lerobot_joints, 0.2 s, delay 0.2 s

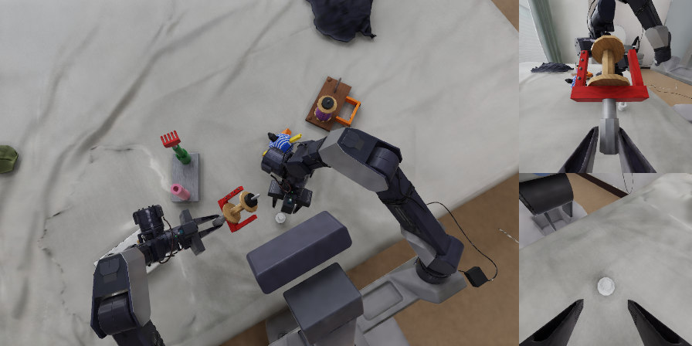R joints 30 125 -80 30 12 -108, 287 -95 58, -28 33 -90, 72 70 3, 56. L joints -13 120 -64 -5 -58 74, 340 97 117, -8 -90 -43, -100 7 5, 21. Camera 222 29 1070, 19 -11 -98, -50 -87 0
{"right_j1.pos": 29.8, "right_j2.pos": 125.1, "right_j3.pos": -80.2, "right_j4.pos": 29.9, "right_j5.pos": 12.0, "right_j6.pos": -108.3, "right_grip.pos": 60, "left_j1.pos": -13.3, "left_j2.pos": 119.9, "left_j3.pos": -64.2, "left_j4.pos": -4.6, "left_j5.pos": -58.0, "left_j6.pos": 73.8, "left_grip.pos": 22}

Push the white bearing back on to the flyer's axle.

{"right_j1.pos": 31.0, "right_j2.pos": 126.0, "right_j3.pos": -79.7, "right_j4.pos": 29.2, "right_j5.pos": 11.4, "right_j6.pos": -107.6, "right_grip.pos": 59, "left_j1.pos": -13.3, "left_j2.pos": 119.9, "left_j3.pos": -64.2, "left_j4.pos": -4.6, "left_j5.pos": -58.0, "left_j6.pos": 73.8, "left_grip.pos": 0}
